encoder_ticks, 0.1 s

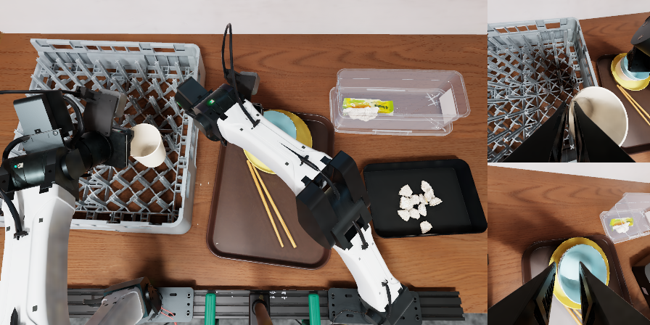R joints 46 137 122 -69 42 55, 427 15 117, 53 -41 -74, -31 -91 28, 32. L joints 14 72 61 -45 22 21, 327 272 215, 60 -21 -77, -24 -97 7, 9. Camera 63 34 791, 34 1 -94, 0 -100 -1
2574,3603,3437,1260,2531,2669,32,2209,2868,2746,1535,2294,2282,9

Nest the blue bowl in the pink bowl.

2574,3587,3421,1270,2530,2666,32,2209,2868,2746,1535,2294,2282,0
